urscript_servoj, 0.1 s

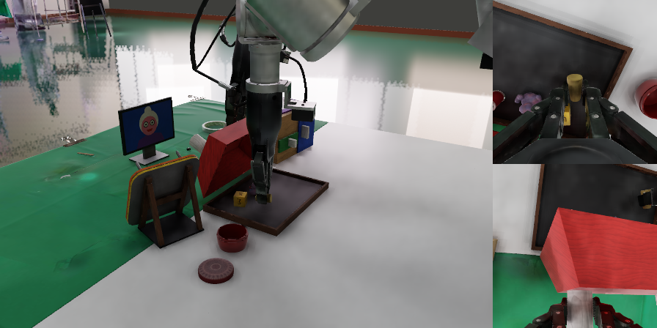R joints 76 -2 -112 25 33 -75 -89, 515 -52 131, 7 26 -96, -12 96 25, 31. L joints -58 -14 157 -70 -43 80 23, 344 86 51, 0 0 -100, -30 95 0, 17. Camera -96 820 501, 50 -76 -40, -84 -55 0
servoj([1.3180, -0.0294, -1.9572, 0.4388, 0.5794, -1.3130, -1.5563]) # right
rq_move(189) # right
servoj([-1.0209, -0.2507, 2.7340, -1.2213, -0.7535, 1.4026, 0.4056]) # left
rq_move(218) # left

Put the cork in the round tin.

rq_move(255) # right
servoj([-1.0122, -0.3545, 2.7242, -1.3387, -0.7771, 1.4176, 0.4446]) # left
rq_move(255) # left
